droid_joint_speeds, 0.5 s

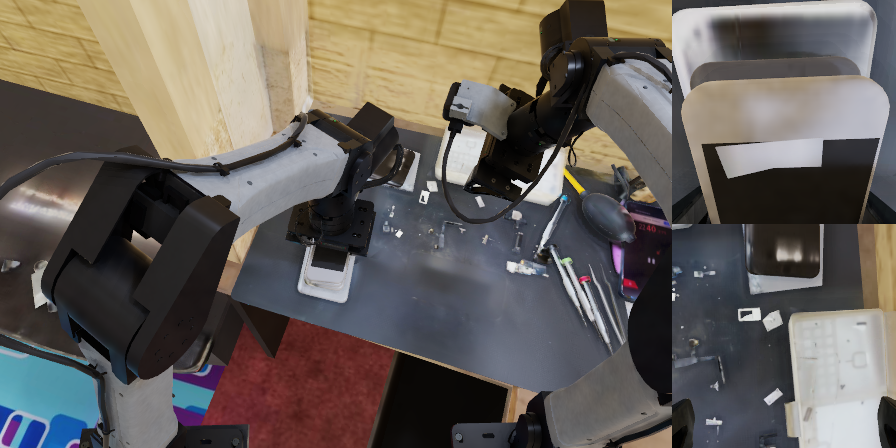R joints -2 99 76 -54 -18 -69, 363 -190 117, 22 30 -93, 92 -37 10, 93. L joints -38 114 76 -53 0 -23, 282 15 23, -1 1 -100, -24 -97 -1, 63. Camera 0 15 703, 42 -1 -91, -2 -100 0

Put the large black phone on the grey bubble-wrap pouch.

[0.00, 0.00, 0.00, 0.00, 0.00, 0.00, 0.04, -0.01, -0.07, 0.10, -0.12, -0.01, -0.01, 0.13]
